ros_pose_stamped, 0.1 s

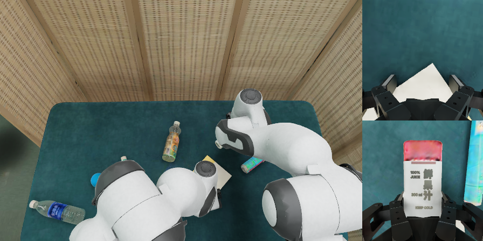R 522 -185 133, 7 -4 -100, -77 -64 -3, 50. L 229 -54 8, -18 -5 -98, -27 96 0, 85. Camera 38 29 1158, 46 3 -89, 5 -100 -1
right_pose: {position: {x: 0.5224, y: -0.1845, z: 0.1325}, orientation: {x: 0.904, y: -0.425, z: 0.042, w: 0.004}}
right_gripper: {position: 0.0498}
left_pose: {position: {x: 0.2285, y: -0.0542, z: 0.0085}, orientation: {x: 0.136, y: -0.986, z: 0.014, w: 0.094}}
left_gripper: {position: 0.0850}

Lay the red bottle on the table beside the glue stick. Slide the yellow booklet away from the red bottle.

right_pose: {position: {x: 0.5040, y: -0.2165, z: 0.1396}, orientation: {x: 0.862, y: -0.506, z: 0.031, w: 0.005}}
right_gripper: {position: 0.0101}
left_pose: {position: {x: 0.2538, y: -0.0565, z: 0.0075}, orientation: {x: 0.142, y: -0.985, z: 0.013, w: 0.096}}
